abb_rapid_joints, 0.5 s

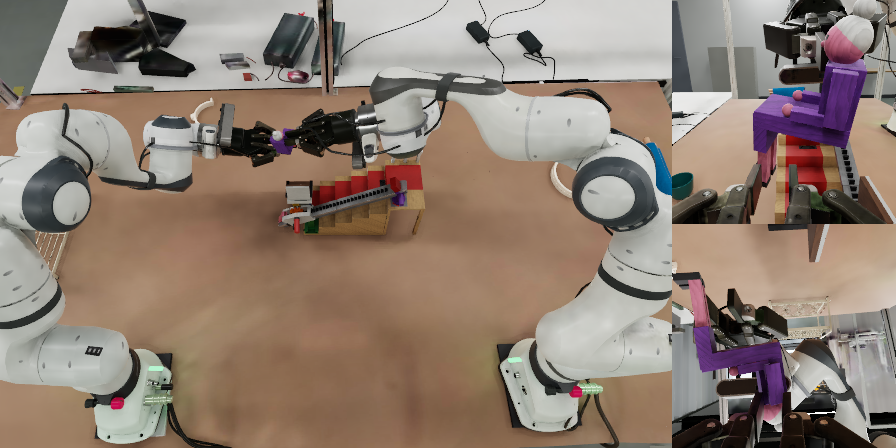R joints -6 35 58 -102 80 155 61, 501 94 352, 1 96 -28, -100 3 6, 20. L joints -5 26 -14 -115 -91 113 140, 552 116 252, -2 -99 -16, -100 2 1, 26. Camera -157 -10 1206, 44 0 -90, -2 -100 -1
T_ROB_R: MoveAbsJ [-5.5,35.0,58.4,-102.1,80.0,155.2,61.3], vmax, fine, tool0;
T_ROB_R: g_MoveTo 19.6;
T_ROB_L: MoveAbsJ [-5.3,26.0,-14.2,-115.4,-91.3,112.9,139.9], vmax, fine, tool0;
T_ROB_L: g_MoveTo 26.3;

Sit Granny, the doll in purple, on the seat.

T_ROB_R: MoveAbsJ [-5.5,35.4,58.2,-101.9,79.7,155.3,61.2], vmax, fine, tool0;
T_ROB_R: g_MoveTo 0.4;
T_ROB_L: MoveAbsJ [-5.1,26.0,-14.1,-115.5,-91.1,112.7,139.9], vmax, fine, tool0;
T_ROB_L: g_MoveTo 26.5;
